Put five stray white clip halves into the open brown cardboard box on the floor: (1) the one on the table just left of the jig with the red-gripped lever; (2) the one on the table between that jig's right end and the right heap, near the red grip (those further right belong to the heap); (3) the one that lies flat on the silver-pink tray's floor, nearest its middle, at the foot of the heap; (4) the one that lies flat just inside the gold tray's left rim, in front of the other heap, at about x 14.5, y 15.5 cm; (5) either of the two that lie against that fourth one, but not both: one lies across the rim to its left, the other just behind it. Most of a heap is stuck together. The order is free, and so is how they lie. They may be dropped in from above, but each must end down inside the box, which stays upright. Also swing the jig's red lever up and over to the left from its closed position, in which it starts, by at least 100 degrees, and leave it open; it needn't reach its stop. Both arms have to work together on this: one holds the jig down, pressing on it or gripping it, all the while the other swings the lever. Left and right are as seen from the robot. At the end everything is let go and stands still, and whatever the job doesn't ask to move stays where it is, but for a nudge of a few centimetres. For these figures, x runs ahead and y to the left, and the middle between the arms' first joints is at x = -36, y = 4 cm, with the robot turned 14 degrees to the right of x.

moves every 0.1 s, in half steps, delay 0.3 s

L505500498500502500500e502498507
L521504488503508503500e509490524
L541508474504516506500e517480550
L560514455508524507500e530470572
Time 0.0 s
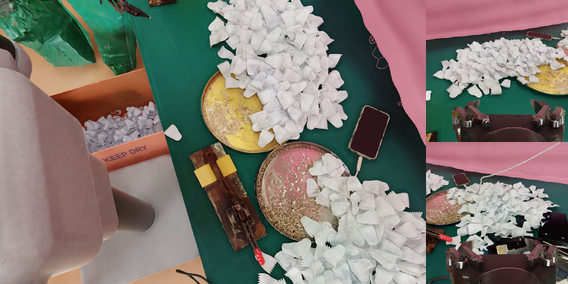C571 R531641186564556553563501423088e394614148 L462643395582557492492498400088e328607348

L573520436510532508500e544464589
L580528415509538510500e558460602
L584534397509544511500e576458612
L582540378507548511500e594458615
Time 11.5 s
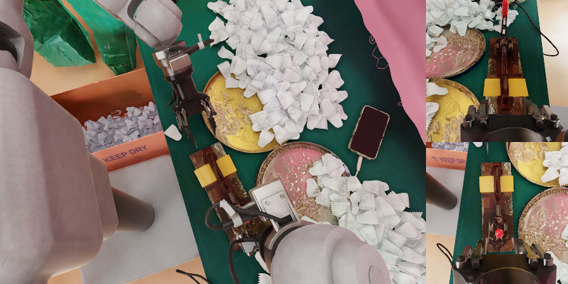C571 R518644256490598519590501543043e484535170 L496668306532571437411500455052e402587404

L499498497
L499498497
L499498497
L499498497
L499498497
L497498497
hold
L498496493e504498499
L499490478497504501500e519490500
L495480458496506505500e540480499
L492474442497508508500e558464497
L484474435501508511500e573448491
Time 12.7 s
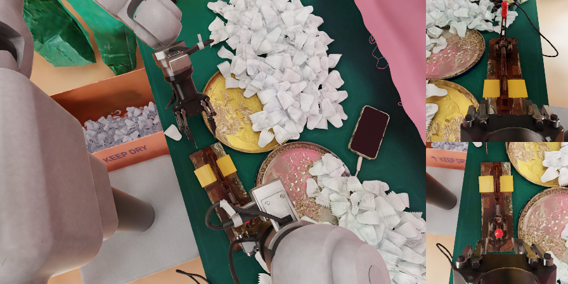C571 R518644256490598519590500543043e484535170 L496667305532571437411500455052e402587404

L473478436506510515500e580430483
L461484447513510519500e584412471
L455492464518506521500e577394459
L450504485526502522500e568378443
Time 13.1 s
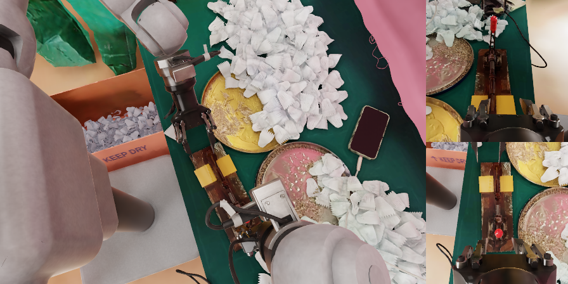C571 R518644256490598519590500543043e484535170 L494662293523571434409492460052e414577402

L447514512535498522500e554368428
L450518540541492522500e538364414
L457518565544486519500e516366402
L460514586545480515500e498372394
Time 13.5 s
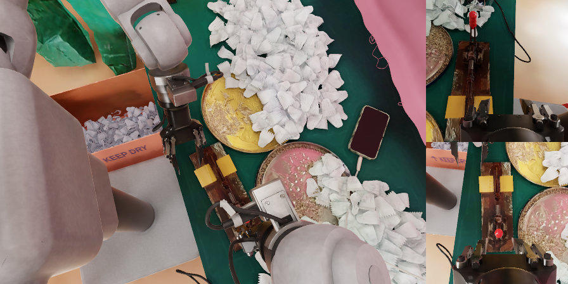C571 R518644256490598519590500543043e484535170 L485661287510582444410483459052e429557393

L465508598547476512500e484386391
L470500602545476509500e477404395
L476492595538476507500e472422402
L482486583530478504500e470440416
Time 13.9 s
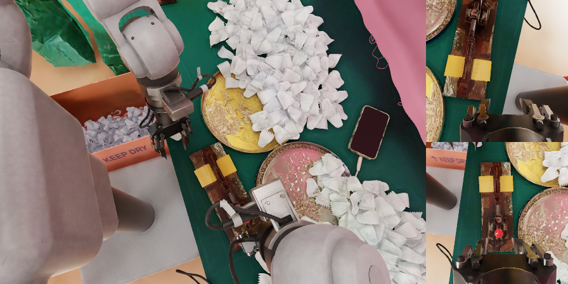C571 R518644256490598519590500543043e484535170 L476664299503596471419485444052e433532374

L486486565525482502500e475458437
L491492539515488501500e486476461
L494498517506496500500e495490484
L496500505
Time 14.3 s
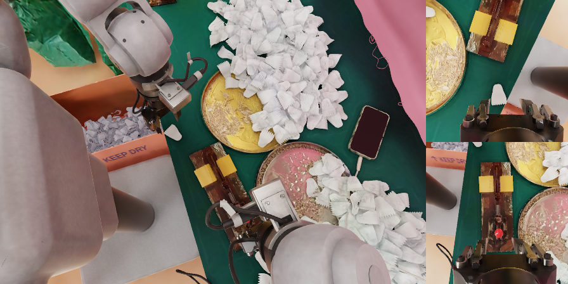C571 R518644256490598519590500543043e484535170 L472663316501600495430497429052e428517356

hold
hold
hold
R511514491498494495500e504496508
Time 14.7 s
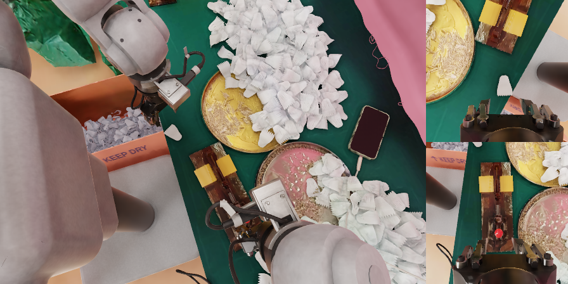C571 R518644256490598519590500543043e485534170 L471662320501600500432500426052e427514352

R536552470490482486500e514488528
R552592442483466482500e527482551
R546616421478452484500e536480567
R530612413478448490500e537484570
R508592422482452498500e531488563
R495558446489470502500e520494541
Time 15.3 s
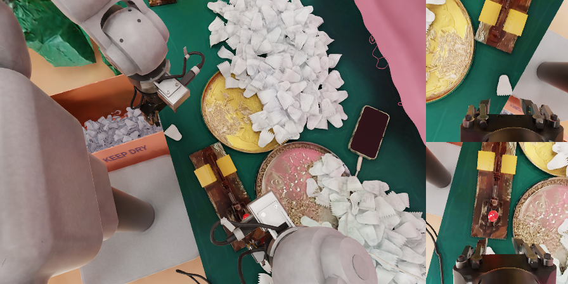C571 R526656249499599511580495560043e487532177 L471662320501600500432500426052e427514352

R494526475495488502500e509498518
R500506494
hold
hold
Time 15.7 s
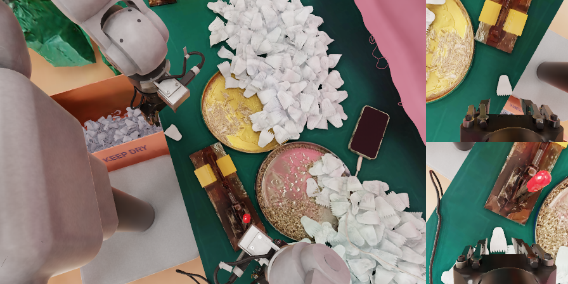C571 R528672236499600501561500579043e493530187 L471662320501600500432500426052e427514352

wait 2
R500512500 L500530500
R500524500 L497560501500498500500
R500520500 L487550500e561506470
R502516501 L487544500e554508472
